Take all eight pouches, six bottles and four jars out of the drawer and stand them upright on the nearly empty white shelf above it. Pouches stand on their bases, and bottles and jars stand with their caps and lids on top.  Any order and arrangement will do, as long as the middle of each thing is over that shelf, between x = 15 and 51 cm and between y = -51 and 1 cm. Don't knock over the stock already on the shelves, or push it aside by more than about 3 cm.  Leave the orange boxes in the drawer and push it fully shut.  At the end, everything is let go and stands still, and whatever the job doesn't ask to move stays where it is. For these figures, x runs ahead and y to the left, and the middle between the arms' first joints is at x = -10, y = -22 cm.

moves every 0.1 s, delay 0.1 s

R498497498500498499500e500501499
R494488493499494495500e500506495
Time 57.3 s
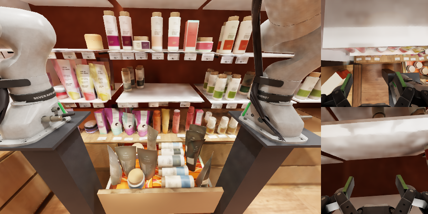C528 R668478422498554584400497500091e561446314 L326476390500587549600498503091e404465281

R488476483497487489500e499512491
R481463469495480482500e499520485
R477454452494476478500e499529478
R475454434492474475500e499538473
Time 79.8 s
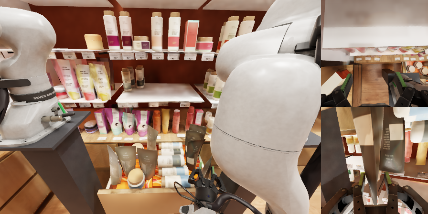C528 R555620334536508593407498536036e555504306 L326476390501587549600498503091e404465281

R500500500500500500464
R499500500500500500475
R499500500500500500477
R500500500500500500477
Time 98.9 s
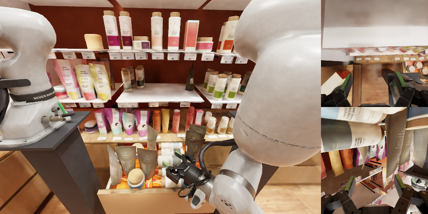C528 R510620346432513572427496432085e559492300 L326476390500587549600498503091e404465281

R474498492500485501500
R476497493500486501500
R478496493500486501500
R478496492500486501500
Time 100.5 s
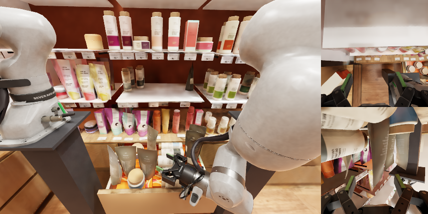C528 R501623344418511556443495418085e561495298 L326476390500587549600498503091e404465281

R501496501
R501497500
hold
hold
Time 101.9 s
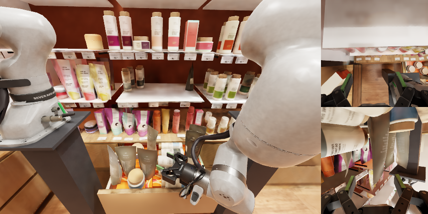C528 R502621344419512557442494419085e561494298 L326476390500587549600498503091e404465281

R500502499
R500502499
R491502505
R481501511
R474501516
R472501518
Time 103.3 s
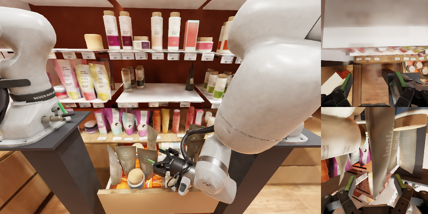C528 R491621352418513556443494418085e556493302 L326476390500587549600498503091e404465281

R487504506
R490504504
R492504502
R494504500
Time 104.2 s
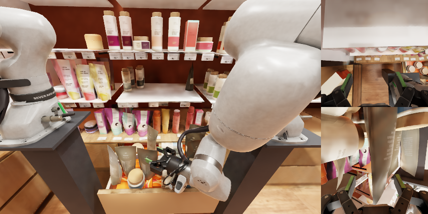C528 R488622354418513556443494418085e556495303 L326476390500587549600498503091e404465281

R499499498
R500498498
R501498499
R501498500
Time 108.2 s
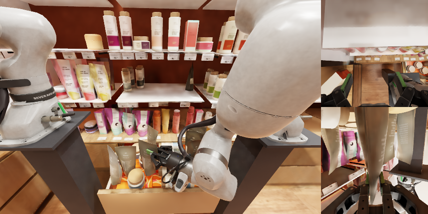C528 R488606346420513558440494420023e558479302 L326476390500587549600498503091e404465281

R524432497501516500490
R532433515502520500490
R535433527502523500490
R535431532502525501490
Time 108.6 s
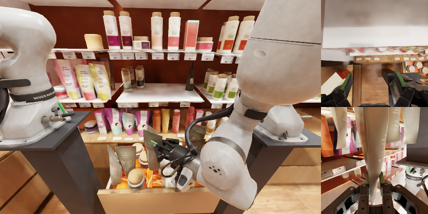C528 R497589349433515573426494433023e561462304 L326476390500587549600498503091e404465281

R533429533502526501490
R531428534502526500490
R529428534501526500490
R528428534501526500490
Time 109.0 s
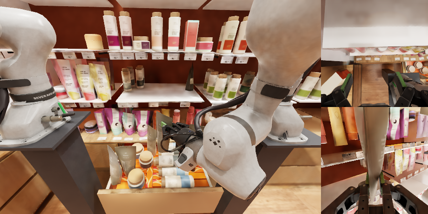C528 R509572361455514588411494455023e564447311 L326476390500587549600498503091e404465281

R527427534501526500490
R526427534501527500490
R525428534500527500490
R524428535500527500490
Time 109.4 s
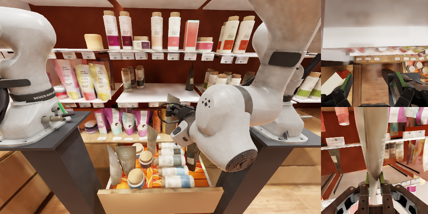C528 R519554373481513597402494482023e568433322 L326476390500587549600498503091e404465281

R522430537500526499490
R522431538500525499490
R515446531499519500490
R509461523499512500490
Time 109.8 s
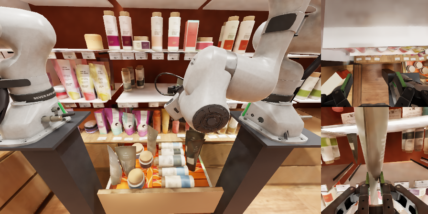C528 R527538385507513599400494508023e574423333 L326476390500587549600498503091e404465281

R504474514500507500490
R501480508501504499490
R498483504501503499490
R495483503501503499490
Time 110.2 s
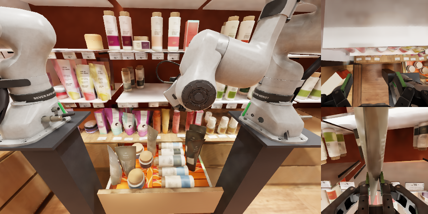C528 R530534391513515598401494514023e577419338 L326476390500587549600498503091e404465281

R493482503
R493481504
R493481504501503500490
R492482502
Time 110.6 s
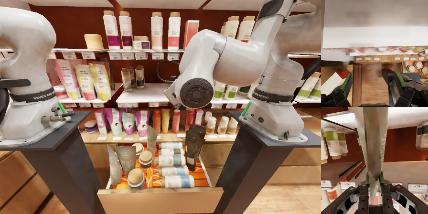C528 R531534393515515598401495516023e577419339 L326476390500587549600498503091e404465281

R491483500
R490484497
R489484496
R489484496
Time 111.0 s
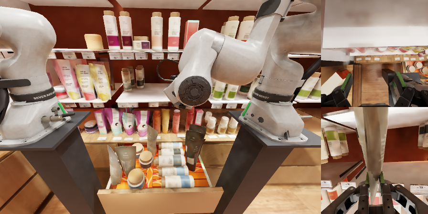C528 R532533394516515598402495517023e578418340 L326476390500587549600498503091e404465281

R489484496
R489485496
R490490496
R493495497
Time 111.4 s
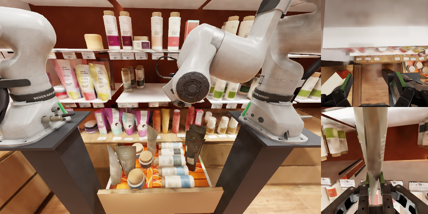C528 R530530393516514598402495517023e579417340 L326476390500587549600498503091e404465281

R497499498
hold
R501502499
R501502499
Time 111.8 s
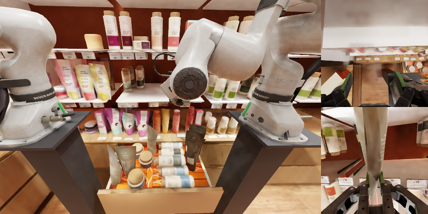C528 R529529393516514598402494517023e579417341 L326476390500587549600498503091e404465281

R501502500
R501503500
R502503501
R501503501
R501503501
R501502501
R500502500
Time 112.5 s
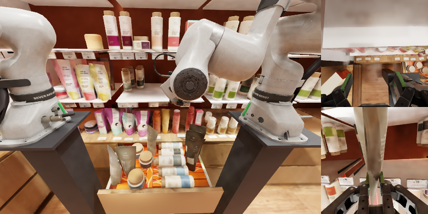C528 R529529393516514598402495517023e579417340 L326476390500587549600498503091e404465281

hold
hold
hold
hold
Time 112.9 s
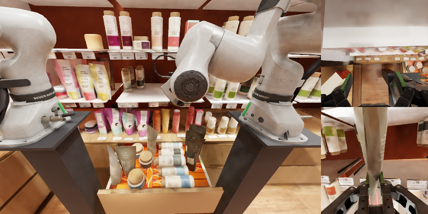C528 R529529393516514598402495517023e578418340 L326476390500587549600498503091e404465281

hold
R502501515
R505502529
R505503531
R505504540
R505503545499497501490
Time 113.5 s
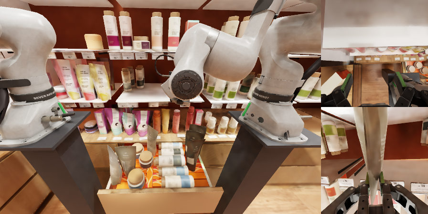C528 R531529400519512597402496520023e578417342 L326476390500587549600498503091e404465281

R504503544499496501490
R506502547500496501490
R506501547502496502490
R506501543502496502490
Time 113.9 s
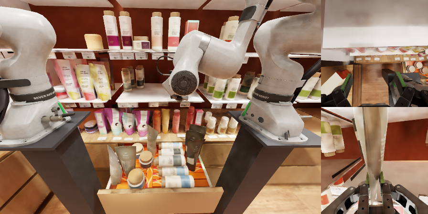C528 R533529413519510598402496519023e577417345 L326476390500587549600498503091e404465281

R506502544504497501490
R506503546505497500490
R505505543505496500490
R505507545505496500490
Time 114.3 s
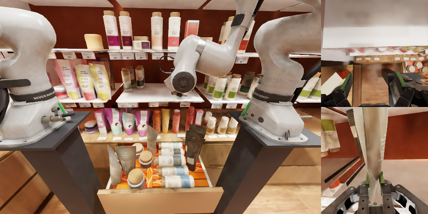C528 R535528426519504598402495519023e575418348 L326476390500587549600498503091e404465281

R505508547504496500490
R505507544503497500490
R506507546501497500490
R505506547500497501490
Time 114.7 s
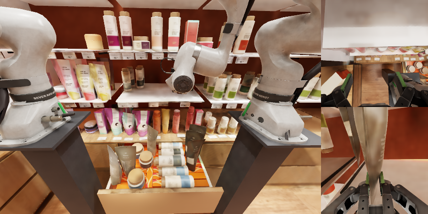C528 R538528438519499598402495519023e571420351 L326476390500587549600498503091e404465281

R504506543499497501490
R504506543499497501490
R503507540498497501490
R501508537498497501490
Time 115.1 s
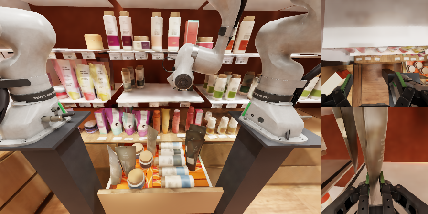C528 R540528451518499598402495518023e569421355 L326476390500587549600498503091e404465281

R500508532498497501490
R498507522498497501490
R498510518497497501490
R497511515495497501490
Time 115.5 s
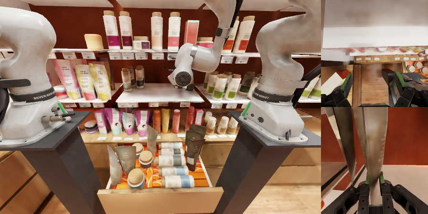C528 R541528458519500598402495519023e569421358 L326476390500587549600498503091e404465281

R497512516494497501490
R498512516494497501490
R499511516494497501490
R499510514494497501490
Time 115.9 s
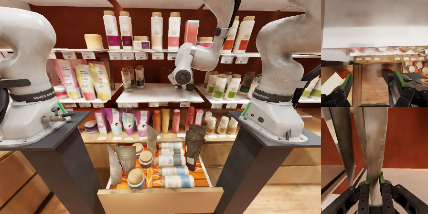C528 R541530461518503598402495518023e569421359 L326476390500587549600498503091e404465281

R499510514494497501490
R498508511494497501490
R498507509495497501490
R497505506496498501490
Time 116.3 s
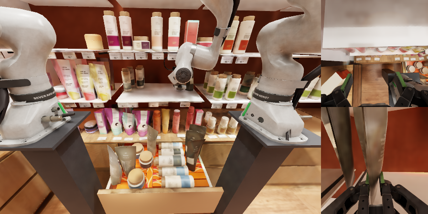C528 R542532464518506598402494518023e569421361 L326476390500587549600498503091e404465281

R497504504497498500490
R497504503497497500490
R498504503497497500490
R499504503497498500490
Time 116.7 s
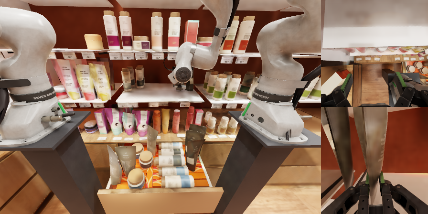C528 R541532464517508598402495517023e569421361 L326476390500587549600498503091e404465281

R501502502
hold
R499499498
R499498497
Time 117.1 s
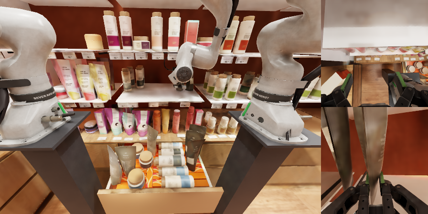C528 R541533465516509598402495517022e569421362 L326476390500587549600498503091e404465281

R499498497
R499498498
R500499498
R501499498
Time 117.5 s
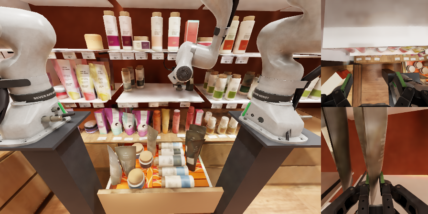C528 R541533465516509598402494516022e570420362 L326476390500587549600498503091e404465281

R502500499
R503500499
R503500499
hold
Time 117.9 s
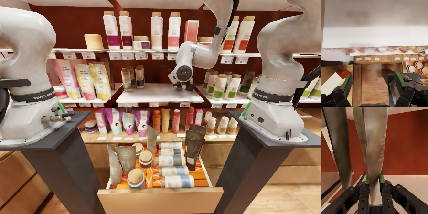C528 R541533465516510598402494517022e570420362 L326476390500587549600498503091e404465281

hold
hold
hold
hold
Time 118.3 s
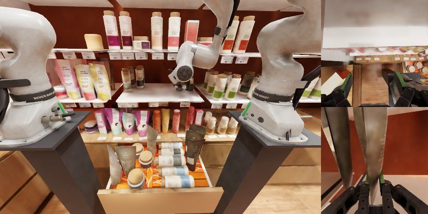C528 R541533464516510598402495517022e570420362 L326476390500587549600498503091e404465281

R500503501
R500507501
R500507501501500500534
R500507501501500500534
R499506501501500500534
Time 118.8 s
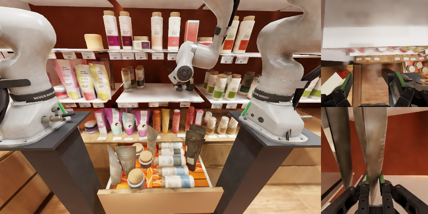C528 R541533464516510598402495517030e570420363 L326476390500587549600498503091e404465281

R499506501501500500525
R499507501501500500513
R499507501
R499507501
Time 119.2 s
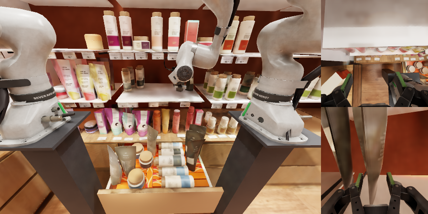C528 R541533464516510598402495517056e570420362 L326476390500587549600498503091e404465281

R499506501
R499506501
R499504502
R498502501
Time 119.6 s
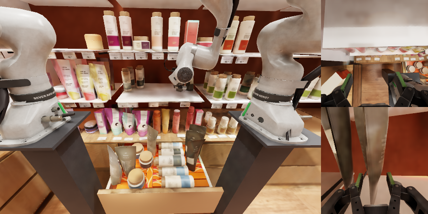C528 R541535464516509598401495516056e569421362 L326476390500587549600498503091e404465281

hold
hold
R498497485
R497494470
